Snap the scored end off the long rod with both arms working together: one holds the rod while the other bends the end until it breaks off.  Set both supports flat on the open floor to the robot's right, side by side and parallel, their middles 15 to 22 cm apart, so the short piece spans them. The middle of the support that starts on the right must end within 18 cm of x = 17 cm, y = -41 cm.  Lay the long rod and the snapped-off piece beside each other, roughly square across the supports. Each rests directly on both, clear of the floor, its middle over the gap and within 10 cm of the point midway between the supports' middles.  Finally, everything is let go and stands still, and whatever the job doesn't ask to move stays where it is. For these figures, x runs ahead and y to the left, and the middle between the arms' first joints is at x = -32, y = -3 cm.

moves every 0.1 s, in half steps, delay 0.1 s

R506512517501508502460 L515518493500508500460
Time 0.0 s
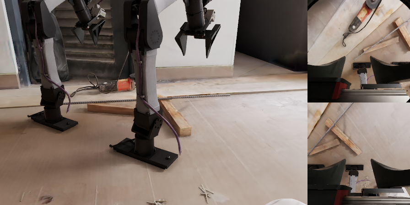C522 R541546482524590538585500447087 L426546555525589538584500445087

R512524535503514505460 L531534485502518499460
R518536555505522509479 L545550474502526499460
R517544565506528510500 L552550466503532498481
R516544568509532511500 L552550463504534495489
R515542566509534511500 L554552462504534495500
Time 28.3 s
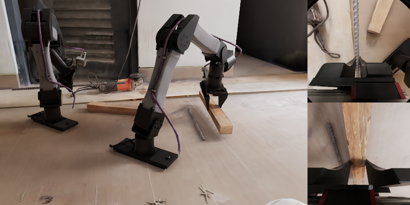C522 R566608501502595531600496504047 L403600541554584506510500400010

R480554487493496511490
R479552485492496514490
R479550485493496511490
R480548487493496511490
R482546486493496511490
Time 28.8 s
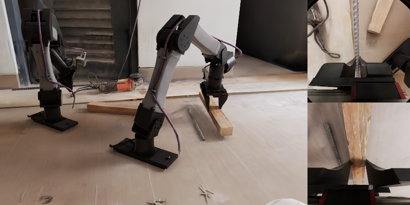C522 R566610501502595531600497504047 L403600541554584506510500400010

R483538487495496510490
R488524491497496507490
R496508498
R497504499
R497504499
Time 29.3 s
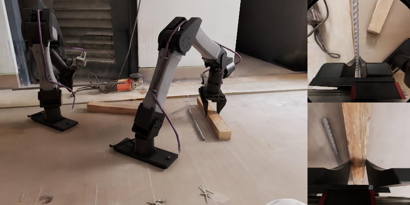C522 R563614499498596528600501506047 L403600541554584506510500400010

R497504499
hold
hold
hold
R500502500501500502527
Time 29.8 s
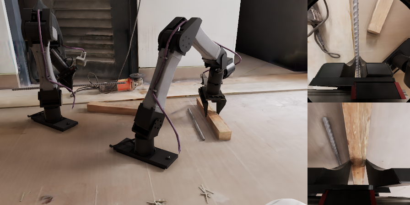C522 R563615499497596528600501506047 L403600541554584506510500400010

R500502500501500502527
R500502500500500500523
hold
hold
R500502496
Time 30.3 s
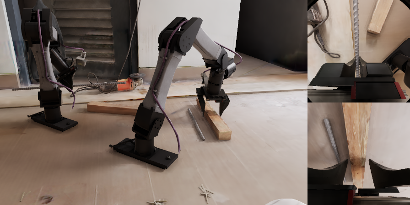C522 R563615500496595530600502506073 L403600541554584506510500400010

R500502496
R501480494
R502458496
R503430501
R514402515505500492500
R501394528510492489509
R480398532510484486509
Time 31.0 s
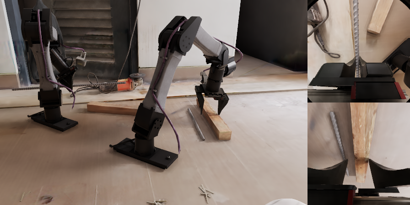C522 R561610497491597524600507506075 L403600541554584506510500400010

R454418536510476486505
R442436539510470486500
R433452532508468490500
R423468520505466492500
R419476517503466493500
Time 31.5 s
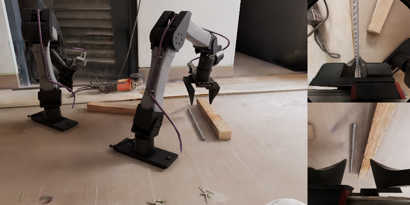C522 R550602502490596525597504522082 L403600541554584506510500400010

R419476517503466493500
R423472520503466493500
R423474520505468492500
R421474516505468492500
R421476516504468495500
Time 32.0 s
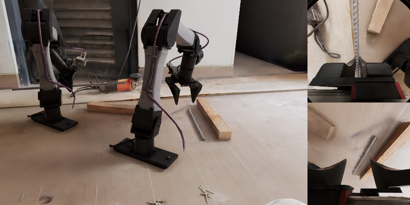C522 R532602506485597520590505544082 L403600541554584506510500400010

R423474520506468494500
R423476517504468495500
R420476515504468495500
R421476513504468495500
R420478512504468495500
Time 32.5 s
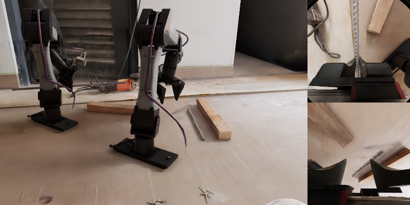C522 R516602510482597516577504563082 L403600541554584506510500400010

R421478513504468495500
R421478513504468495500
R421478513504468495500
R423478517504468495500
R424478521504468495500
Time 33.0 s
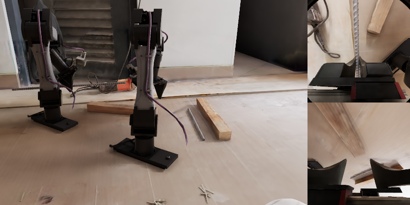C522 R498602512480597511561504579082 L403600541554584506510500400010

R424478529507468496500
R422480534507468496500
R422482534505468497500
R424482533505470497500
R449482527505480497500
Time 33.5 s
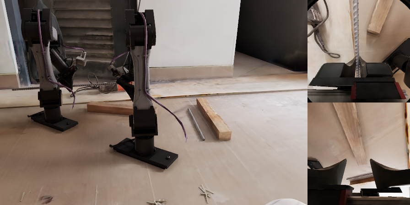C522 R482602515479598505542504591082 L403600541554584506510500400010

R455480526506482499500
R459480525506482499500
R455480526508482497500
R460482523506484499500
R466480521506486499500
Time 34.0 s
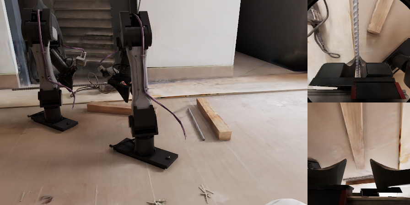C522 R473602517480598503530504595082 L403600541554584506510500400010

R473480521506488499500
R475480520506490499500
R475482520506490499500
R476482517506490499500
R476482517506490499500
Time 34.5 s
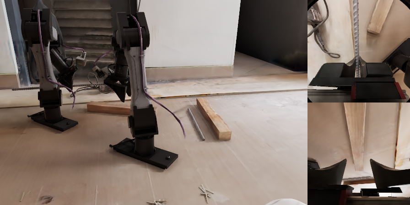C522 R468602519480598501525504597082 L403600541554584506510500400010

R480480517507492500500
R486480516507494500500
R491480515506496501500
R491480515
R491480515506498501500
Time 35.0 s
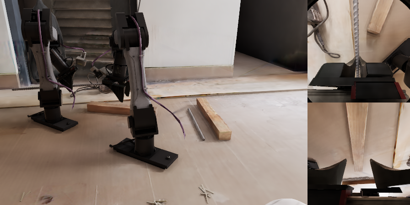C522 R467602519481598501522503598082 L403600541554584506510500400010

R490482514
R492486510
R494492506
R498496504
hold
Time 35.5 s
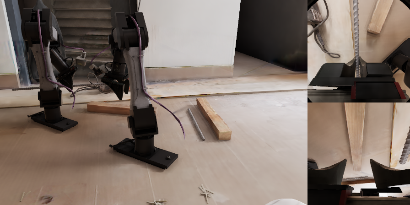C522 R465600521480598503521501598082 L403600541554584506510500400010

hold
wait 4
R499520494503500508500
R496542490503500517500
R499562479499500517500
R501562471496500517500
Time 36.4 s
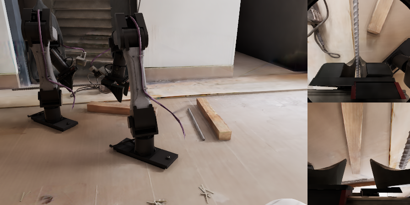C522 R464605522477597505520500598082 L403600541554584506510500400010

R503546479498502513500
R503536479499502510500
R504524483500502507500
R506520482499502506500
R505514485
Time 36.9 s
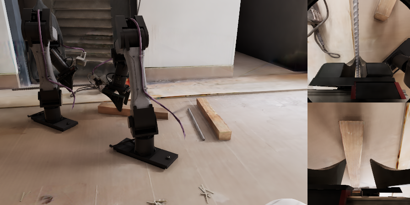C522 R464613520473596505520500598082 L403600541554584506510500400010

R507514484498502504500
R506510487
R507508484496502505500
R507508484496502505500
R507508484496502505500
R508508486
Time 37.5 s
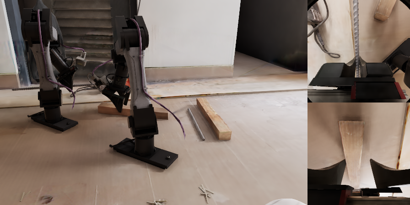C522 R464615520472596505520501598082 L403600541554584506510500400010

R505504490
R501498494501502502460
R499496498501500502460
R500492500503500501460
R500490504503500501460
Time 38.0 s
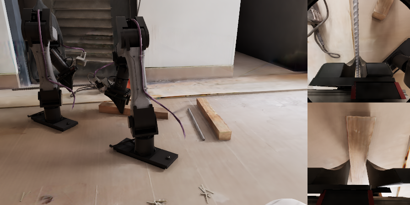C522 R465617518471596503521503598050 L403600541554584506510500400010

R499490503503500501460
R499490503503500501460
R499472503
R500454504
R500442507
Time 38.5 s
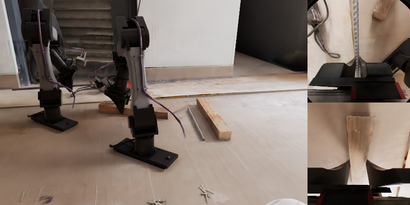C522 R465616517471596502520504598050 L403600541554584506510500400010

R497434518507500500490
R495444529513500502490
R496458528513500502490
R498470523510502501490
R498476520507502500490
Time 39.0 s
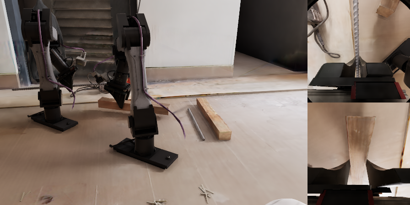C522 R465610516471596502520504598050 L403600541554584506510500400010

R498476520506502499490
R498478520506502499490
R498480520506502499490
R501490509
R502496503
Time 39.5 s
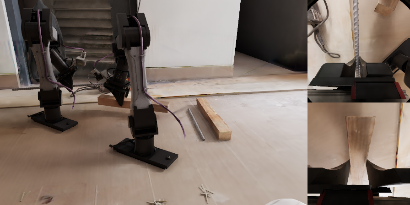C522 R464607519470595504520502598050 L403600541554584506510500400010

hold
hold
hold
R519498493500514500490
R538498486500526500490
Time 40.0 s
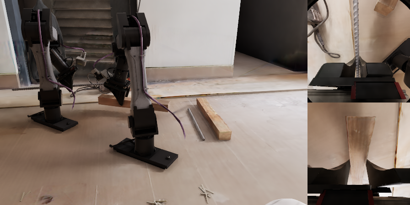C522 R465607519471596505521501598050 L403600541554584506510500400010

R559502473498540501490
R572512460496548500490
R574522452490550499490
R573524450490552499490
R569524452491552501490
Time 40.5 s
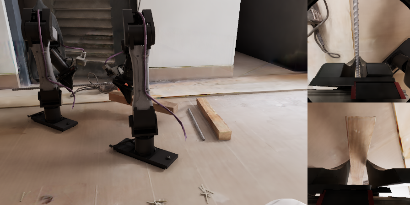C522 R477604516473595515546499589050 L403600541554584506510500400010

R569522452493552500490
R569522452491552501490
R568524453491552501490
R568526453491552501490
R567526452491552501490
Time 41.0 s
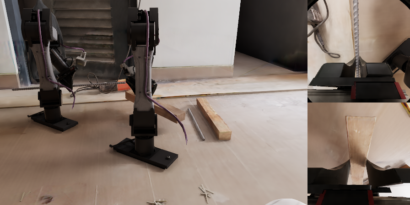C522 R492603510480595524574499567050 L403600541554584506510500400010

R565526450492550503490
R567526452492550503490
R565526453492550503490
R562526452492550503490
R562528452492550503490
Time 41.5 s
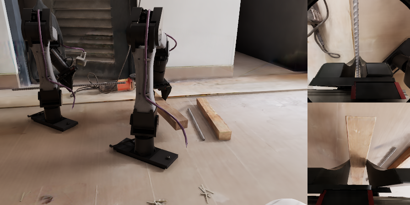C522 R507603504489595530592499538050 L403600541554584506510500400010

R558528453492548503490
R538528462492536503490
R522542467490526504490
R514552473491518505490
R510558470491516505490
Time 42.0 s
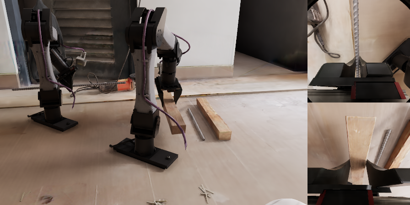C522 R518603501498595533599498513050 L403600541554584506510500400010

R507558470489512505490
R498558471489508505490
R495558473489504505490
R492560472487502506490
R490554473485502507490
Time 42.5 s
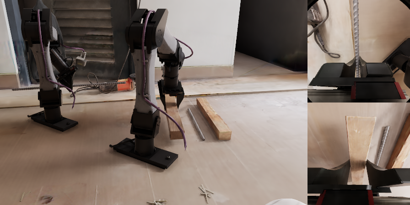C522 R520607500500594534600497507050 L403600541554584506510500400010

R491556475485500507490
R491560475485500507490
R490560473487500506490
R489554471485500507490
R489550471485500507490
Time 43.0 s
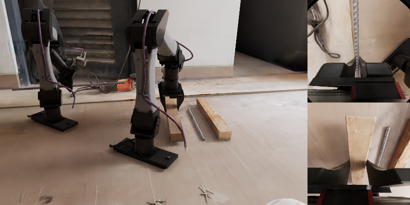C522 R520609500500594535600497506050 L403600541554584506510500400010

R490546473485500507490
R490546473485500507490
R490544473487500506490
R491536475489500505490
R496520486495500503490
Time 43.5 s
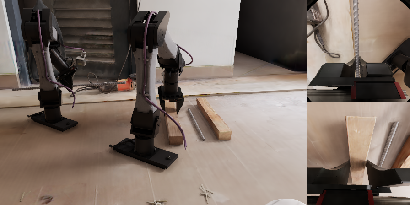C522 R519613498499595530600500506050 L403600541554584506510500400010

R498508497
hold
R496502498
hold
hold
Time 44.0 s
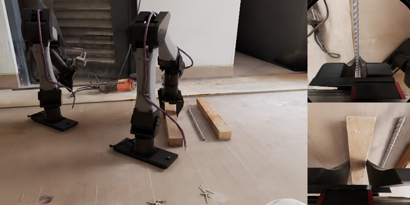C522 R519615497498596529600500506050 L403600541554584506510500400010

hold
R497500499498498501524
R498500501498500501524
R498500501500500500521
hold
hold
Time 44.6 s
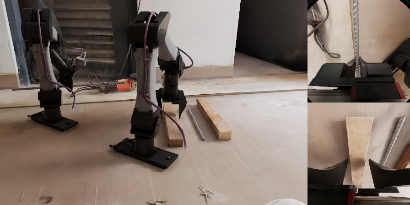C522 R519615497498596529600500506073 L403600541554584506510500400010

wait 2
R500480500
R500460500
R504434507
R510408524511500495500
R526400526517500494500
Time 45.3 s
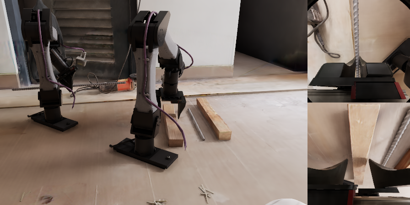C522 R518612493495597522600503506073 L403600541554584506510500400010

R537404522517500494500
R555432513518498496500
R568454507518496496500
R574468501518494496500
R572472502518490496500
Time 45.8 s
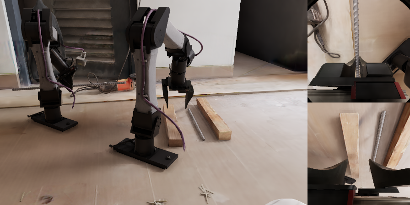C522 R526602493497596528600503501073 L403600541554584506510500400010

R552476508516490495500
R544480510514488496500
R542484511512490497500
R545484512512492497500
R541484512512492497500
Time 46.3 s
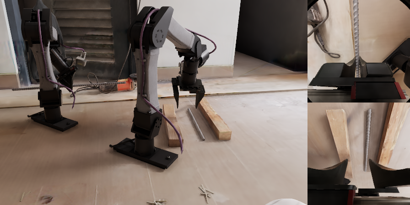C522 R536601490496594533600503502073 L403600541554584506510500400010

R530484514511492495500
R526484515511492495474
R527484516510494496474
R530484514510494496486
R530484514509494495500
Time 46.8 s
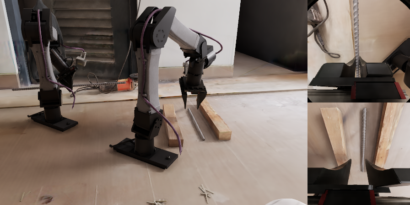C522 R540601489495594535600504504048 L403600541554584506510500400010

R529484513510494494500
R527484514509496495500
R521484515509496495500
R518484517509496495500
R515484517509496495500
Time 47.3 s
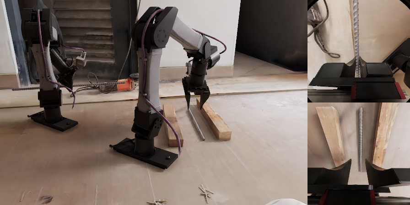C522 R543601489495593536600503504047 L403600541554584506510500400010

R515484517507496496500
R514484515507496496500
R515484517507496496500
R510488513505498497500
R507492507
